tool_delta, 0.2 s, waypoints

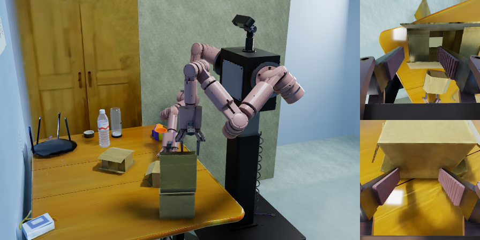R -59 874 1692, -8 67 -74, -99 0 10, 63. L 40 632 1353, 0 100 -2, -100 0 -5, 54. Camera 911, 0 34 94, 100 0 0

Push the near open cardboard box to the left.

R528495529496500504501 L502501468500500498501
